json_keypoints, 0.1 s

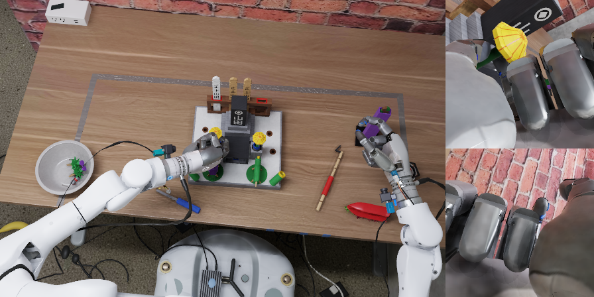R 505 -297 318, 37 90 24, -90 28 34, 21, tips -23 -148 238, -20 -175 237, -2 -142 143, 18 -144 136, 36 -150 126. L 528 62 144, 96 -12 -25, -12 -99 5, 7, tips -40 155 226, -40 168 226, -14 143 136, 7 145 130, 26 151 122. Camera -9 -10 1352, 38 4 -92, 10 -100 0
{"right": {"points": [460.7, -404.2, 289.2, 523.6, -302.3, 311.0, 487.0, -290.8, 324.7], "thumb": [-22.9, -148.2, 237.6], "index": [-19.7, -174.7, 237.3], "middle": [-2.1, -142.3, 142.7], "ring": [17.9, -144.3, 136.4], "little": [35.9, -150.5, 125.5]}, "left": {"points": [412.3, 76.8, 173.9, 526.0, 48.6, 145.0, 529.1, 75.0, 143.6], "thumb": [-39.5, 155.1, 226.1], "index": [-40.5, 168.4, 226.4], "middle": [-13.5, 143.0, 135.7], "ring": [6.9, 145.1, 130.5], "little": [25.6, 151.5, 121.6]}}

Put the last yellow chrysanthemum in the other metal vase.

{"right": {"points": [460.7, -404.1, 289.1, 524.5, -302.6, 310.8, 486.1, -290.5, 325.1], "thumb": [-22.6, -148.9, 237.3], "index": [-19.4, -173.8, 237.0], "middle": [-2.1, -142.2, 142.8], "ring": [17.8, -144.4, 136.3]}, "left": {"points": [411.4, 76.1, 172.9, 525.5, 50.6, 143.7, 527.9, 71.5, 142.6], "thumb": [-39.6, 155.0, 226.2], "middle": [-13.6, 143.0, 135.7], "little": [25.6, 151.6, 121.5]}}
